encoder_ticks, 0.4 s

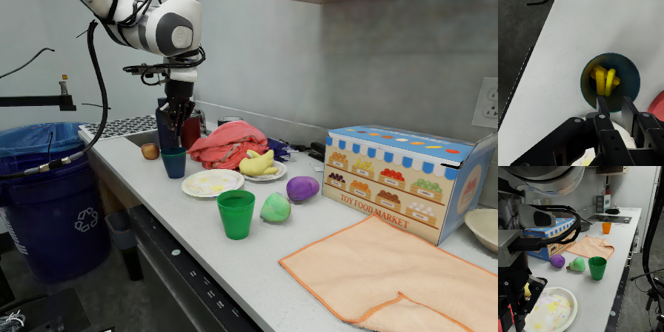R joints 27 20 5 -98 15 120 93, 546 383 145, -7 24 -97, 94 34 2, 21. Camera 163 -340 351, 63 68 -37, 73 -69 -2
2350,2271,2099,929,2216,3416,3105,21

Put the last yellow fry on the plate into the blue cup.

2325,2234,2090,897,2215,3389,3078,21
